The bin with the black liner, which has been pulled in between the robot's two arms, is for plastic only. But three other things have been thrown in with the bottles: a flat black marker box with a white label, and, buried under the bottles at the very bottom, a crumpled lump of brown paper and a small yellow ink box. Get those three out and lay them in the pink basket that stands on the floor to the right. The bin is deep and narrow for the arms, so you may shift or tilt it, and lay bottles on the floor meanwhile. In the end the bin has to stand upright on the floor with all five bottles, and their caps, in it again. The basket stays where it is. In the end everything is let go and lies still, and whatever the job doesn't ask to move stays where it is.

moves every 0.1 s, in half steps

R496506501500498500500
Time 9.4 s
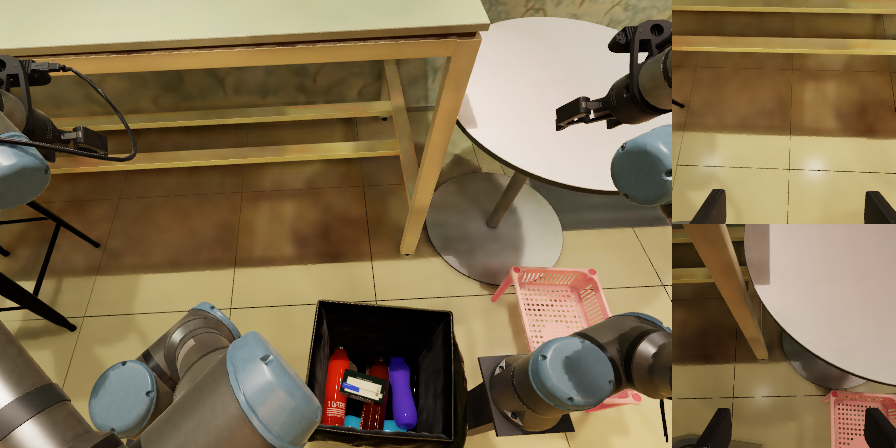C558 R607627387498588548600500503087 L382628373496589546600500508087

R482522503497488499500
R459546504494476495500
R439574504490462495500
R421598501487452493500
R408616493487442491500
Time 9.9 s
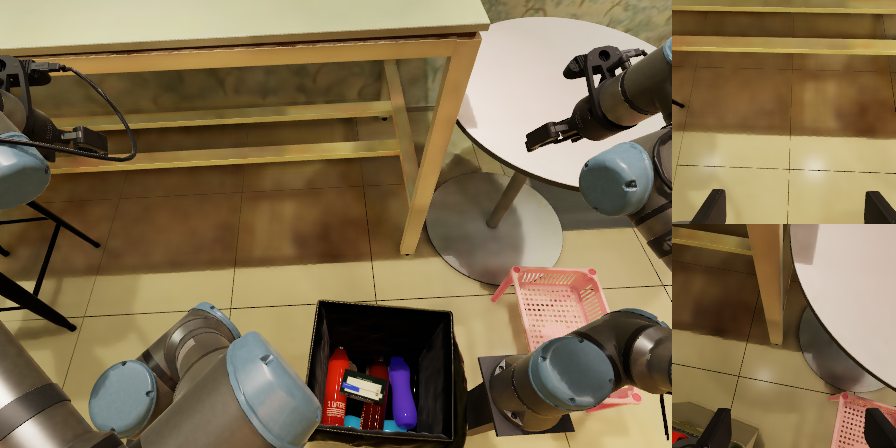C558 R595642388490591541596498528087 L382628373496589546600500508087

R398630481487434491500
R393642466487426491500
R393652451486420494500
R396654434486416496500
R406654418485416498500
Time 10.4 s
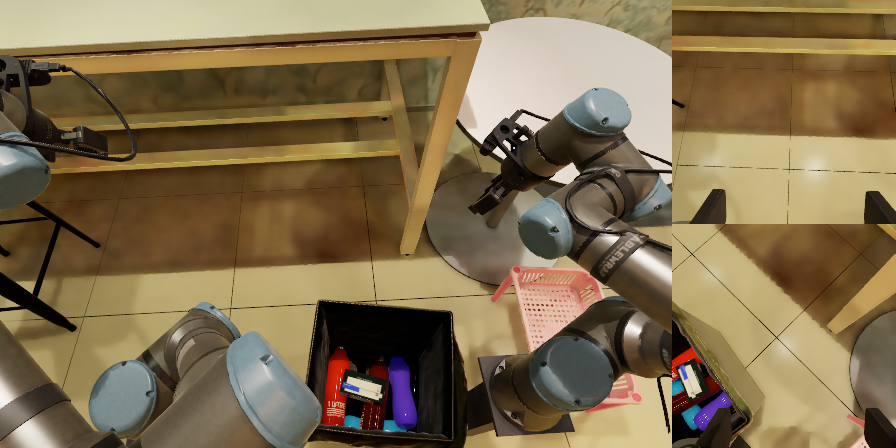C558 R571675377476595520562499578087 L382628373496589546600500508087

R418650404487416500500
R432642393488418502500
R446632387489420504500
R460618385489424505500
R476604388489430505500
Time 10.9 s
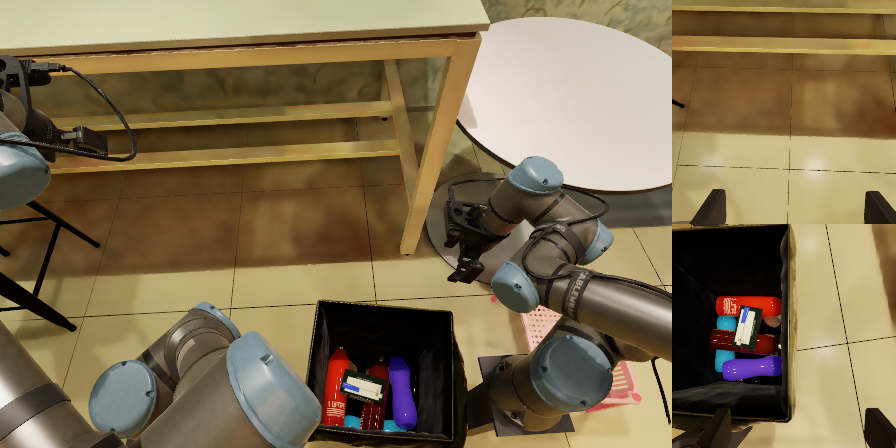C558 R558706352470595493503508600087 L382628373496589546600500508087

R487588395492438507500
R496574407492448507500
R501556422494458508500
R503540443495468506500
R502522466497480503500
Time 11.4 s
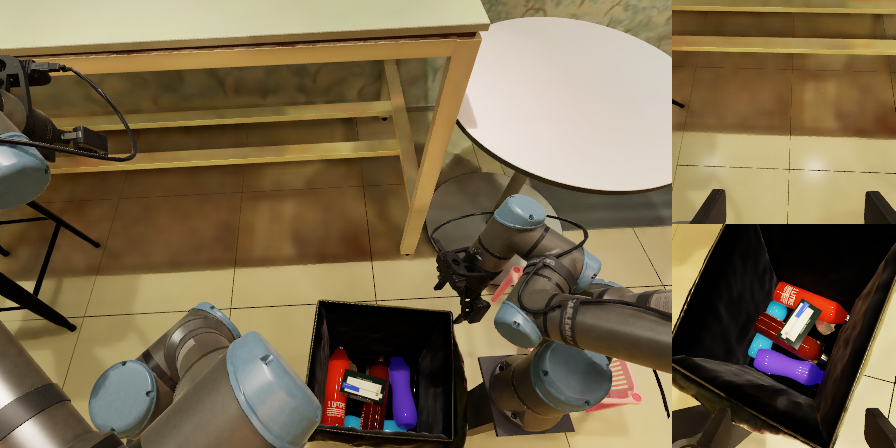C558 R557720334470593477467513594087 L382628373496589546600500508087

R502510485498492501500
R501502496
hold
hold
hold
R496500501501498502500
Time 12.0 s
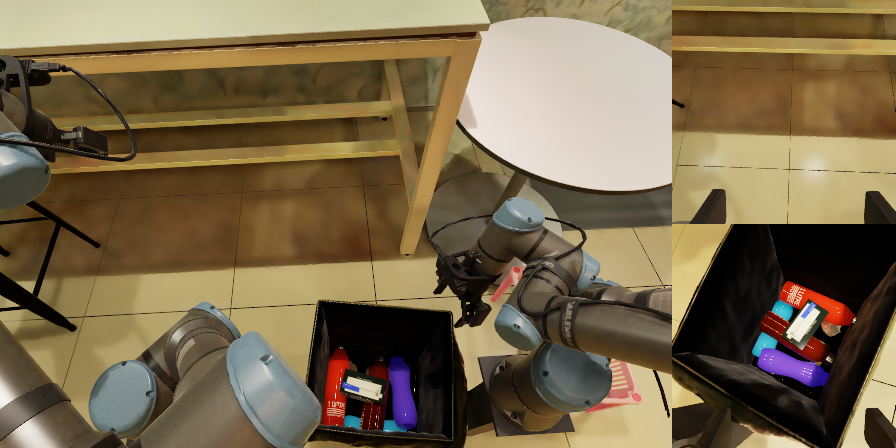C558 R558721333471592476465513593087 L382628373496589546600500508087

R489502505503492501500
R478506509503482501500
R465508515504472501500
R451514519507464502500
R440520523509456503500
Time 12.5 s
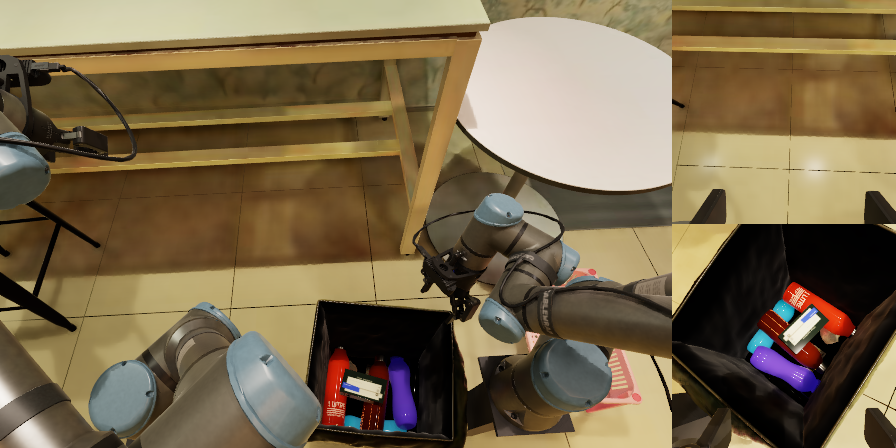C558 R550723336474593474448509585087 L382628373496589546600500508087

R430530524510448505500
R419540523510442505500
R412554519511436507500
R404570515511430507500
R402586509511426507500
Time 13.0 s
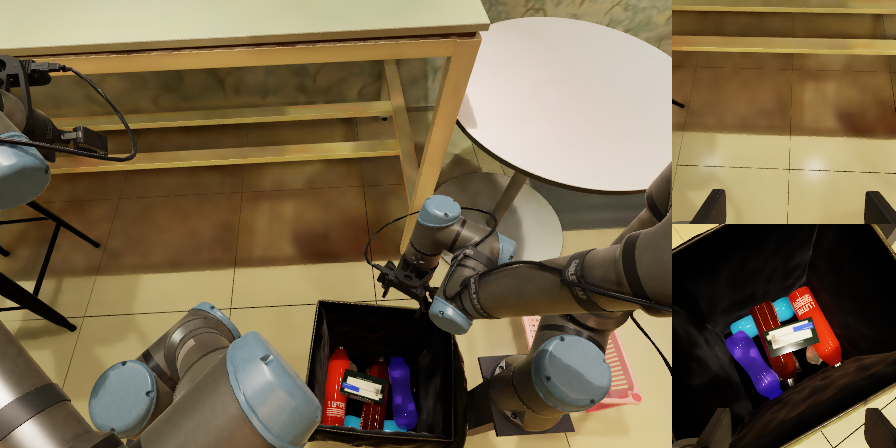C558 R531735340483594471413500550087 L382628373496589546600500508087

R400600502511424507500
R403616492509422508500
R407630483507418508500
R416644473507418508500
R428654464507418508500
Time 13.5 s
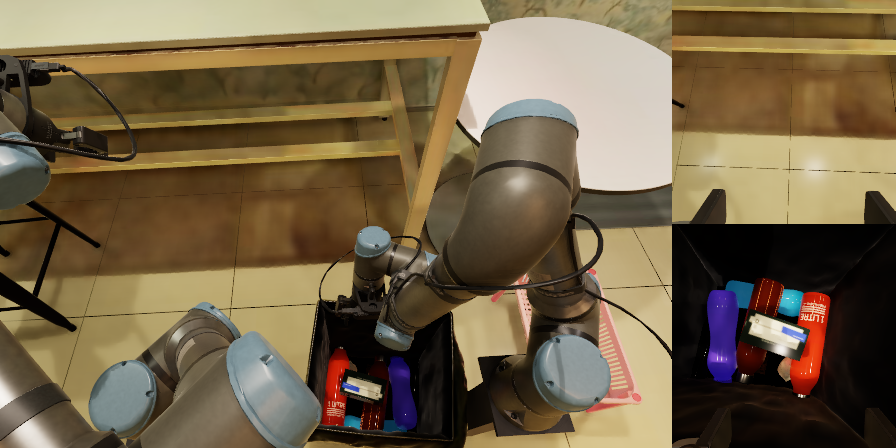C558 R510763337496595471401492488087 L382628373496589546600500508087

R445662456504420507500
R458666452504420505500
R475668451502422506500
R490664449502426506500
R506658450500430506500
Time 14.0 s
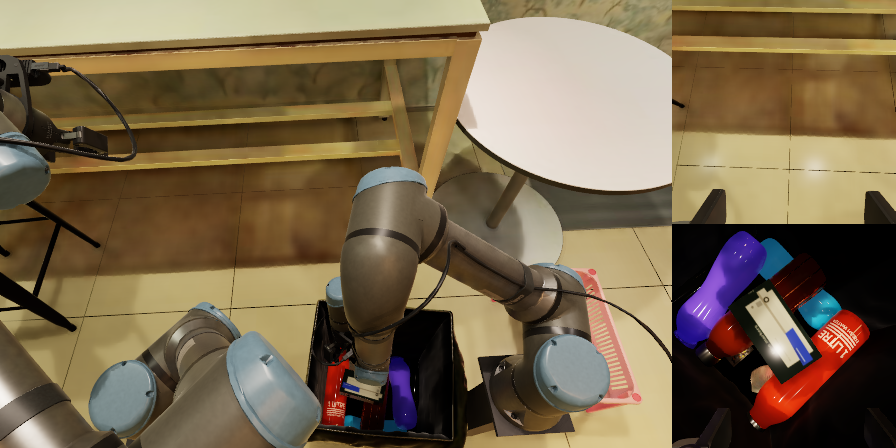C558 R502801326508596474427488433087 L382628373496589546600500508087

R516648451499436504500
R524636457499440504500
R530618461501448502500
R532600469501456502500
R530580476499466503500
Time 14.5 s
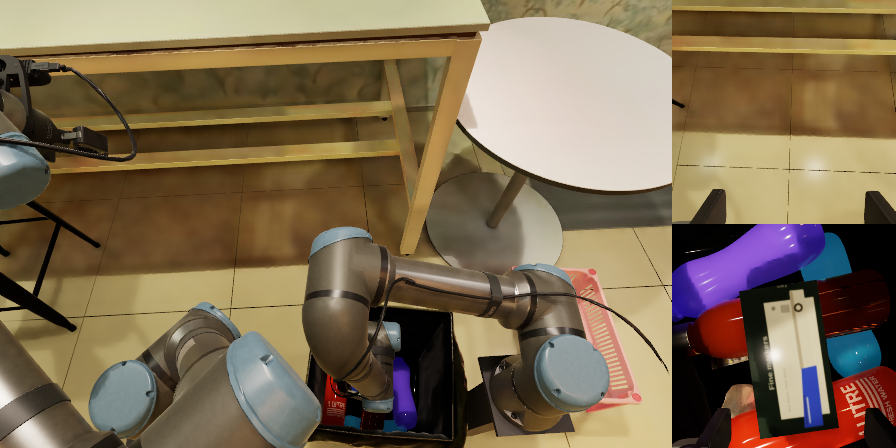C558 R508829317516597479462486408087 L382628373496589546600500508087

R524560484499474503500
R516536491498484501500
R507516496500492500500
R502504499
hold
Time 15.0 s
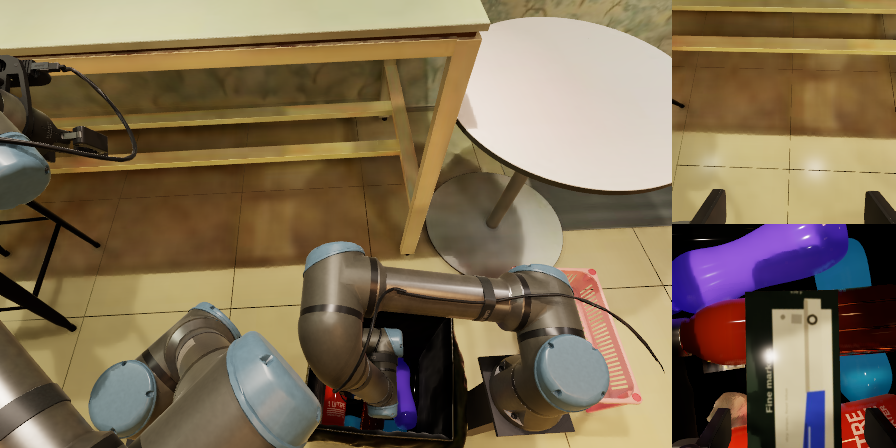C558 R510835315517597480472485405087 L382628373496589546600500508087

hold
hold
R506532494
R516590483
R521612479499498498500
R516574485
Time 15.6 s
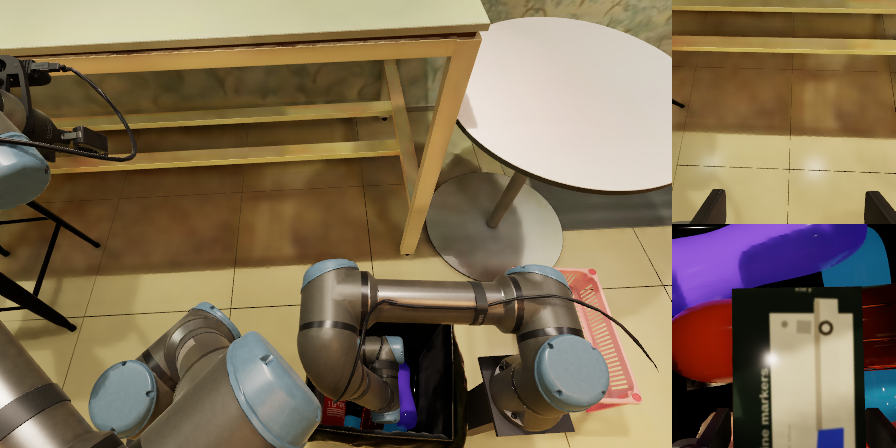C558 R513849313518596480472486405087 L382628373496589546600500508087

R505522494
hold
hold
hold
R500500500500500500460
R500498500500500500460
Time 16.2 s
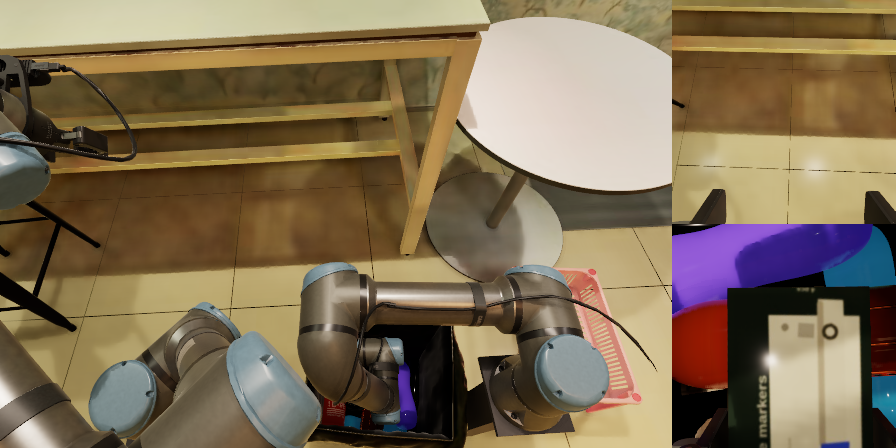C558 R513850313518596480472485405080 L382628373496589546600500508087

R500498500500500500460
R500498500500500500460
R498498501500500500460
R498498501500500500460
R499452504
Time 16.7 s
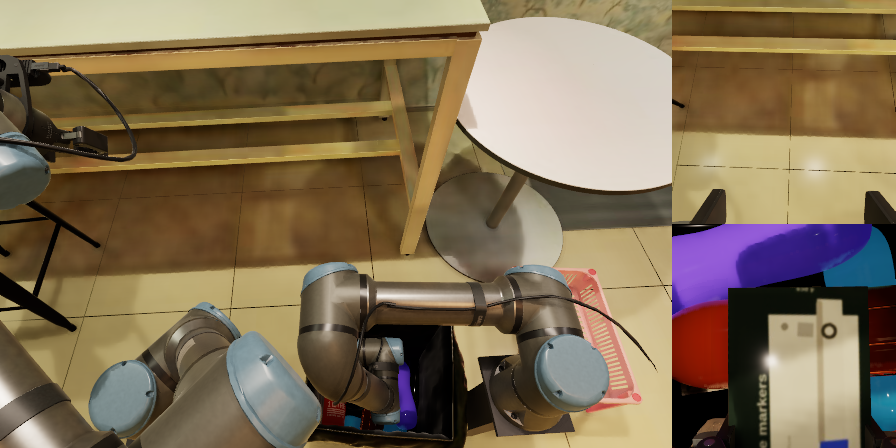C558 R513849313518596480472485405071 L382628373496589546600500508087

R498406507501502502490
R499370511
R497372511502502506490
R499372511504500507490
R497372511505502509490
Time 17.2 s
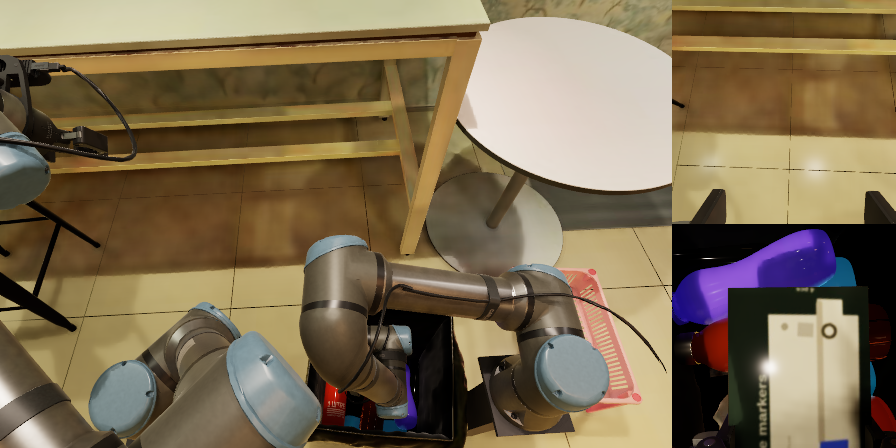C558 R514822315515597481472486405071 L382628373496589546600500508087

R498372515505502509490
R499372517504504511490
R503374522507504515490
R503374524507504517490
R503376530508504519490
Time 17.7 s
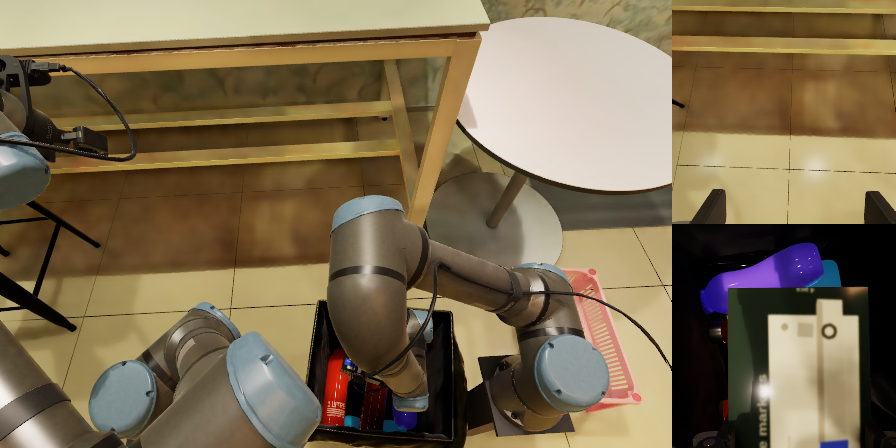C558 R514793319504599486471487405071 L382628373496589546600500508087

R504376534508504520490
R505378544510506524490
R507380548511506528490
R508384558512506532490
R509388562513506534490
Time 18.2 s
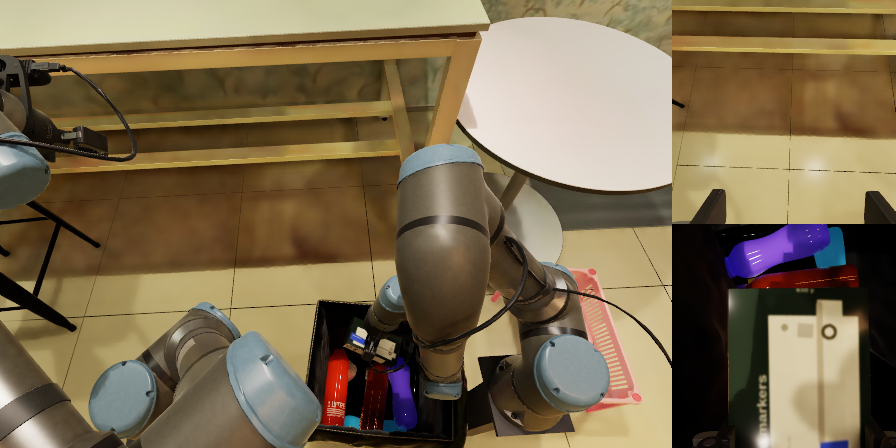C558 R516765329483598494469489406071 L382628373496589546600500508087

R510392572513508536490
R509396577514508538490
R509406583514508538490
R507414584512506540490
R508424586512506540490
